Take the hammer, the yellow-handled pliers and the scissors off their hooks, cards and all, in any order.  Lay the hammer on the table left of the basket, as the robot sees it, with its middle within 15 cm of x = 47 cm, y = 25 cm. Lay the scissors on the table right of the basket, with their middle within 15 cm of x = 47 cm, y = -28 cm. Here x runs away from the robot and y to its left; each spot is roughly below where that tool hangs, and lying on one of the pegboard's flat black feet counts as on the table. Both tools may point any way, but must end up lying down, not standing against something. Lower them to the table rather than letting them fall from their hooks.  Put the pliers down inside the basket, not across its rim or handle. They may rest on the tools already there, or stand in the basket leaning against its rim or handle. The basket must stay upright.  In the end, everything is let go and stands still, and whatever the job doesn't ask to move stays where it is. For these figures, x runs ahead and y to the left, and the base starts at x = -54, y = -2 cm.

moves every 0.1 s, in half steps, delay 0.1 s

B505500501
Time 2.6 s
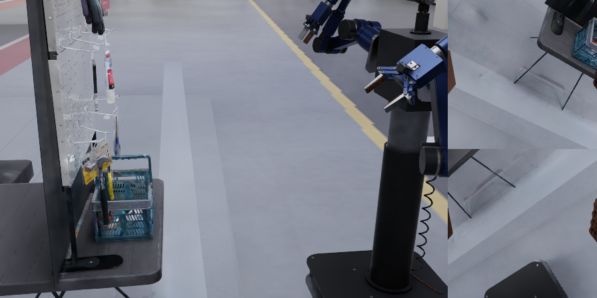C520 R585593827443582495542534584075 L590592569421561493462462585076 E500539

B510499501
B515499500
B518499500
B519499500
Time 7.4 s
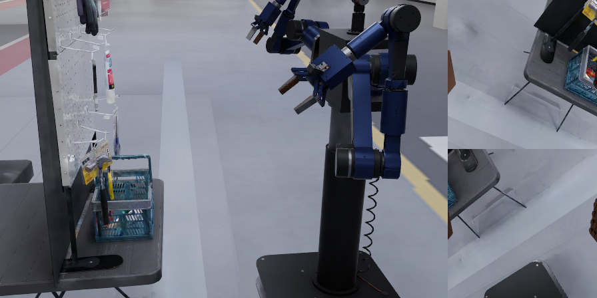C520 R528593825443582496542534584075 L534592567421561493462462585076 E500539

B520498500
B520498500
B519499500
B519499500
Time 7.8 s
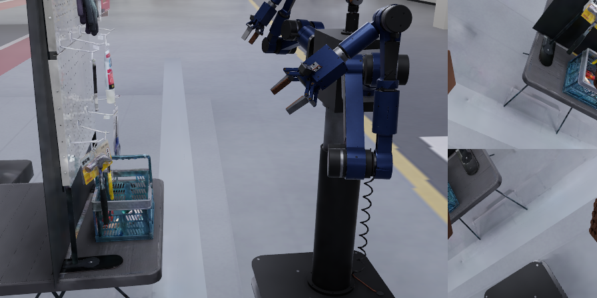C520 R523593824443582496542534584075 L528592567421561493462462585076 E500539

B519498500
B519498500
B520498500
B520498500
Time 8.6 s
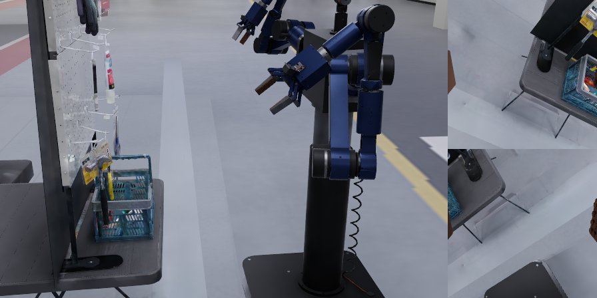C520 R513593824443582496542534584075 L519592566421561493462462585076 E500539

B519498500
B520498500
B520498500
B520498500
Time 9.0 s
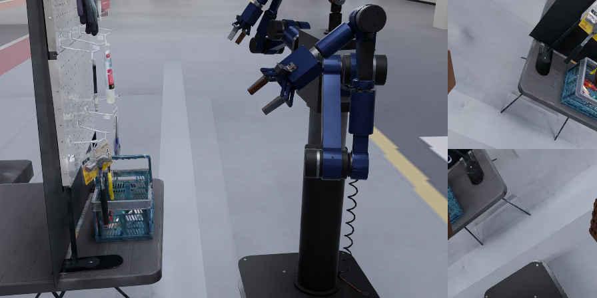C520 R508593824443582496542534584075 L514592566421561493462462585076 E500539

B520498500
B519498500
B519498500
B519498500
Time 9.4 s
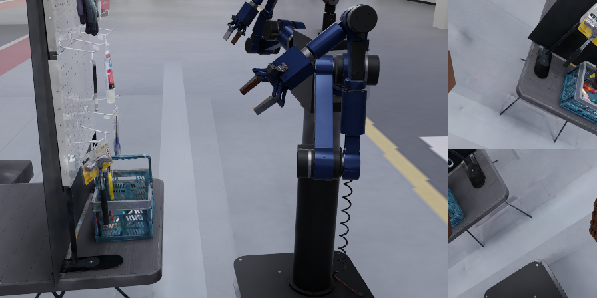C520 R503593824443582496542534584075 L508592566421561493462462585076 E500539

B519498500
B519498500
B520498500
B520499500
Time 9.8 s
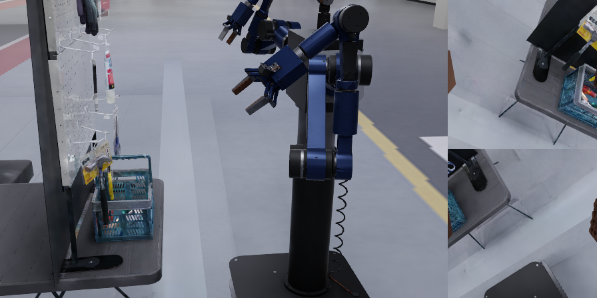C520 R498593824443582496542534584075 L504592566421561493462462585076 E500539

B520499500
B520498500
B519498500
B519498500
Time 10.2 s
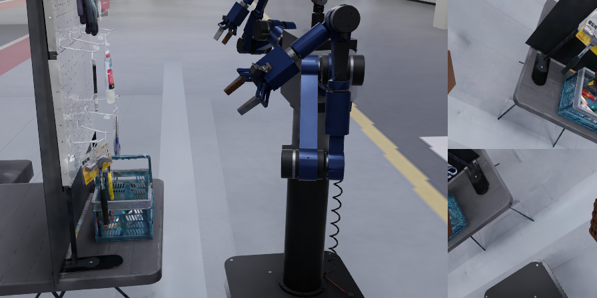C520 R493593823443582496542534584075 L498592566421561493462462585076 E500539

B519498500
B514499500
B510499500
B505499500
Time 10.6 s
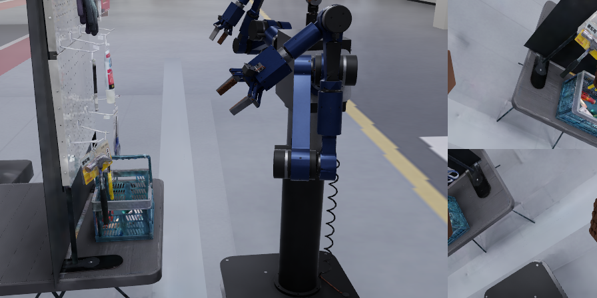C520 R488593823443582496542534584075 L494592565421561493462462585076 E500539

hold
hold
hold
R490504495 L493504507
R483510488502498500500 L486510517498500500500
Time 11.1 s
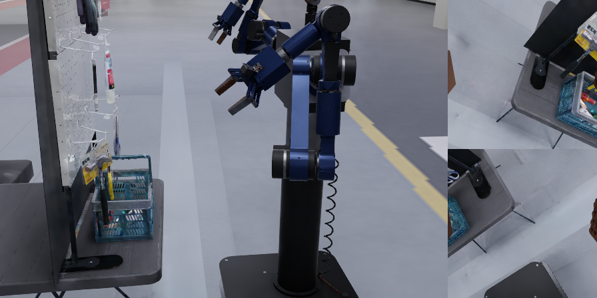C520 R487593823443582495542534584075 L493592566421561493462462584076 E500539

R483514488 L484516518496500500500
R483514488502500500500 L484516516
R481514488 L486516517498502500500
R481514488502498500500 L486514517
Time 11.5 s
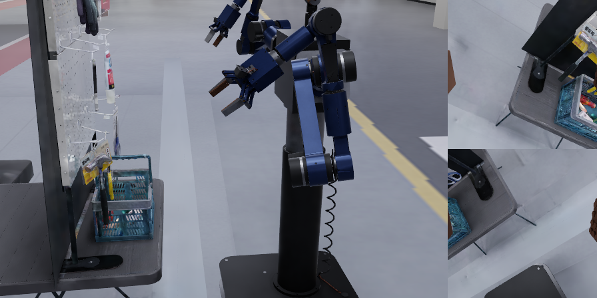C520 R483595820442581496541533585075 L489594569421560492463463585076 E500539

R483516490 L486514517498500500500
R485514490502500500500 L488514515
R485512490504500500500 L488514515496500498500
R483512490 L486514517
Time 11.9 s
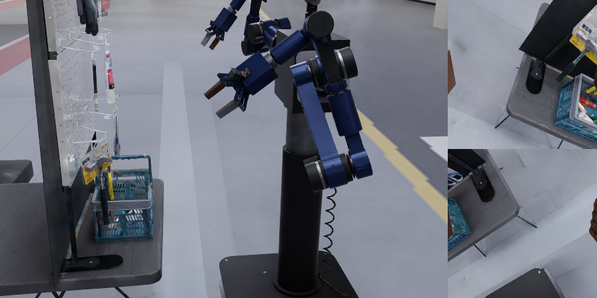C520 R479598817442581496540533586075 L486597573420560491464464586076 E500539

R483514488502498500500 L486516517496502500500
R483514488 L484516516
R481514488502498500500 L484516516
R481516488 L486516517496500500500
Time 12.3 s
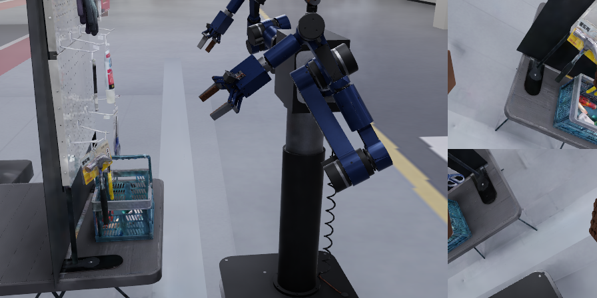C520 R475600814441581496538532587075 L482599577420559491465466587076 E500539

R483516490504500500500 L486514517
R485512492 L488514515
R485512490 L488514515496502498500
R483514488502498500500 L486514517
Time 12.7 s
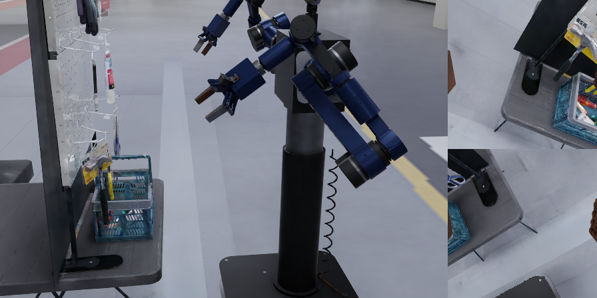C520 R471603812441580497538531587075 L479602581420559491465467588076 E500539

R483514488 L484514518496502500500
R483514488504498500500 L484514518
R483516488 L486514517
R483516490 L486514517496502500500
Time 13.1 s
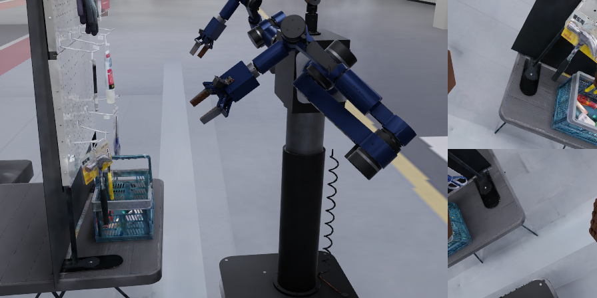C520 R467606809440580498536530589075 L475605585420559490466468589076 E500539

R483514490502498500500 L484514518
R485512490 L486512517
R485514490504500500500 L486512517496502500500
R483514488 L484514518
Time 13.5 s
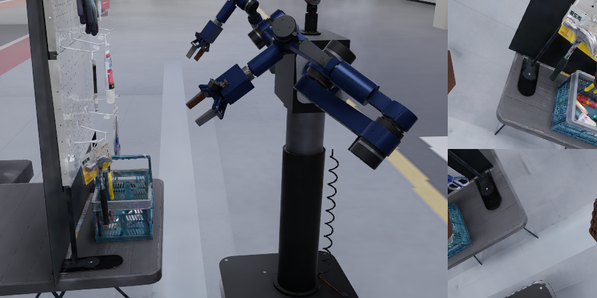C520 R463609806439580498535529589075 L472607589420558490467470589076 E500539

R483516488504498500500 L486514519496502502500
R483516488 L486514519
R483516488 L484514518496500500500
R483514486502498500500 L486514521
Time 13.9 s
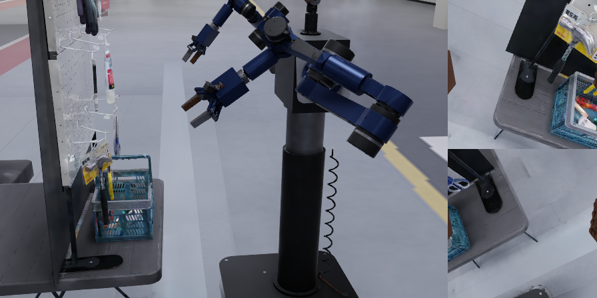C520 R459612803439579499534527590075 L469610593419557489467471590076 E500539

R483514488 L486514523496504500500
R485514490504498500500 L486512519
R485516488 L486512517496502500500
R483516486 L486512519
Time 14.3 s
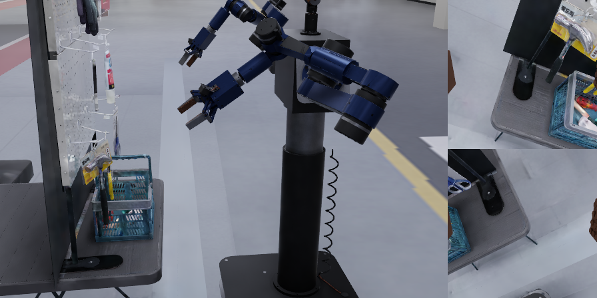C520 R455614800438579499532526591075 L465612597419557489468473591076 E500539

R485516486502498500500 L486514521
R485516486504498500500 L486514521496502500500
R483516488 L486514521
R483516486504498500500 L486514521496502502500
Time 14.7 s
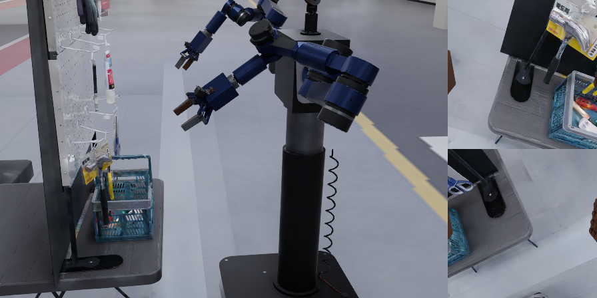C520 R451617797438578500531525592075 L462615601418557488469475592076 E500539

R485516486 L486514521
R487514487502498500500 L488514519
R487514487502496500495 L486512519496502500500
R485516486502498500495 L486514521
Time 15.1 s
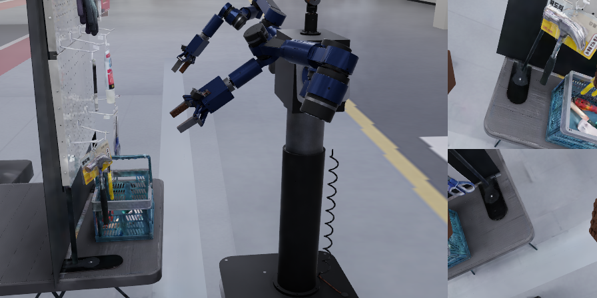C520 R448620794437578500529523593075 L459617605418556487470476592076 E500539

R485518486504498500500 L486514523
R486518484 L486514521496502500500
R485516486 L486514521
R485516486502498500500 L486514521498502500500
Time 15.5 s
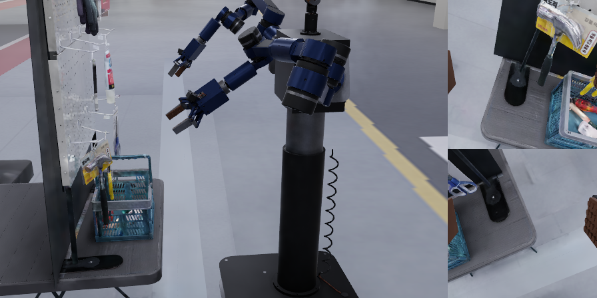C520 R444623791437577501528522593071 L455620609418555487470478593076 E500539

R484516484504498502500 L486514521496502502500
R487516487 L488512519
R489516485502498500500 L490514521
R486516484504498500500 L488514521498502500500
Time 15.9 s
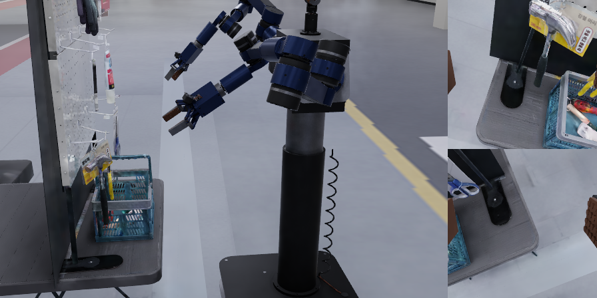C520 R441626788436576502527521594071 L452623613417554486471480594076 E500539

R486518484 L486514521
R488518483502496500500 L486514521496502500500
R487518485 L488514521
R485518486502498500500 L488514521498502502500
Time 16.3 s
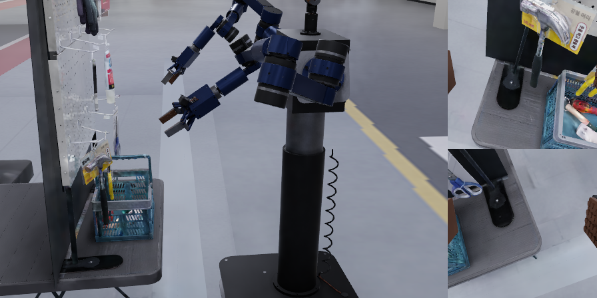C520 R438630785435576502525519595071 L449625617417554486472482594076 E500539

R486516484504498500500 L486514521
R489516485 L488514519498500500500
R489516485502498502492 L490512519496500500500
R487516485504498502492 L488512521
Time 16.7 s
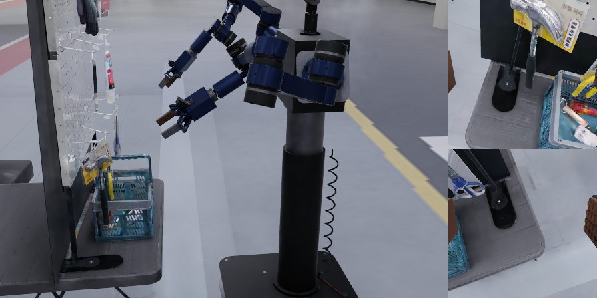C520 R434633781434575502524518595070 L446628621416553485473483595076 E500539

R488518483504498500495 L488514521498502500500
R488518483 L488514521
R488518483502496500500 L488514521496502500500
R488518483 L486514521
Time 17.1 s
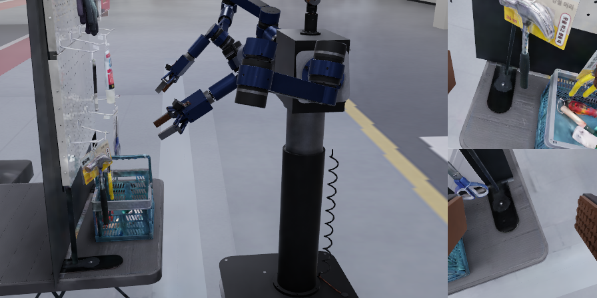C520 R431636778434575503522516596063 L443631625416552485474485595076 E500539

R487518485502498500500 L486514521498502502500
R489516485 L490512519
R491516485504498500496 L490514519498500500500
R490518483 L488514521496500500500
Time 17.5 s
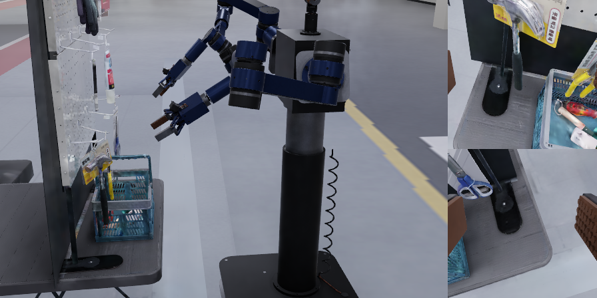C520 R429640775433574503520515597063 L441633629416551485475487596076 E500539

R488518481502498502500 L488514521
R490518483 L486514521498502500500
R489520485504498500500 L486514521496502502500
R490518483 L488514521
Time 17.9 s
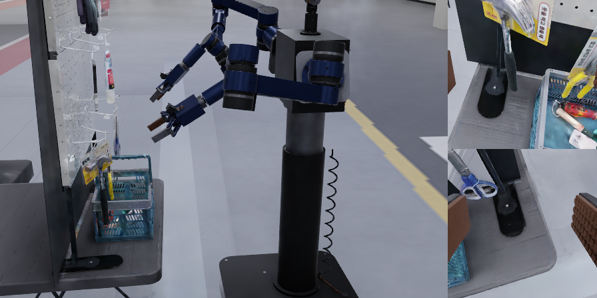C520 R426644771432573504519513597059 L437636634415551484475489596076 E500539

R490518481502498500500 L490514521
R489516485502496502500 L490512519498502500500
R489516485502498502494 L488512519
R489518485504498500494 L486512519496500500500
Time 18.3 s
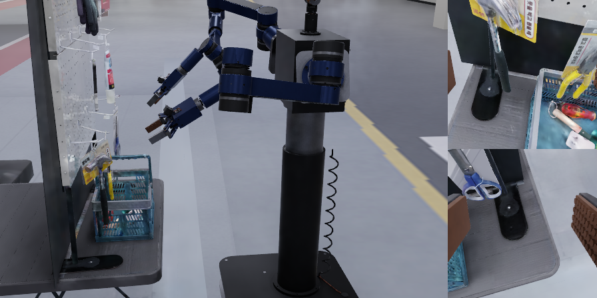C520 R423647768431572504517511598059 L435639638415550484476490597076 E500539

R490518483 L488512521496502502500
R490518483502498500500 L488514523
R490518483 L488516521498500500500
R490518481502498502500 L488514521496500500500
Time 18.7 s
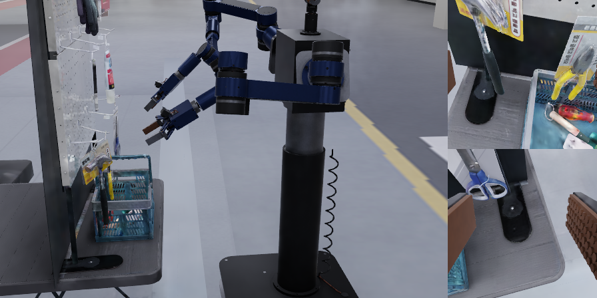C520 R421651764431572504516509598054 L432641642414549484477492597076 E500539

R488518483504496502500 L488512521
R491518485 L488512517498502500500
R491516485502498500495 L488512517
R490516483504498500495 L488512521496500502500
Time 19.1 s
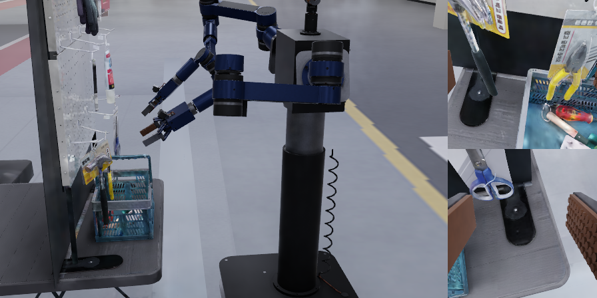C520 R418654761430571504514508599053 L429644646414549483477494597076 E500539

R490518483 L488512521
R490518481502498500500 L488514523498502500500
R488518483504498502500 L488514521
R488518483 L488514521498502502500
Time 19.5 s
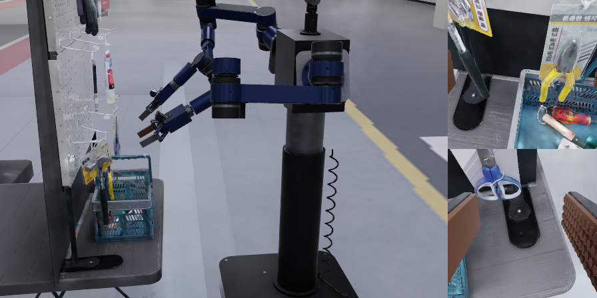C520 R416658757429571505513506599049 L426646651414548483478496597076 E500539

R490518483502496500500 L488514521
R491516485 L490512517496500500500
R491514487502498500494 L490510515
R491512487502498502494 L490510517
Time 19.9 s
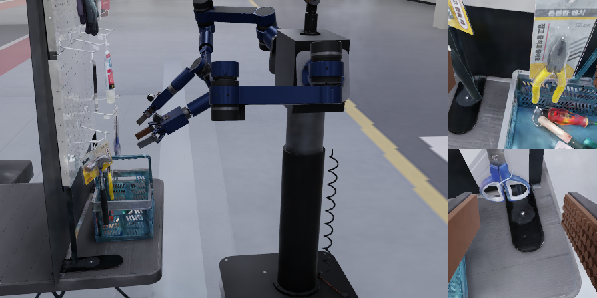C520 R413661754429570505511504599048 L423649655413547482479498598076 E500539

R493512487 L490510515498502500500
R495512489502500500500 L493508513
R495510489 L493508511
R495508489502498500500 L493506509498500502500
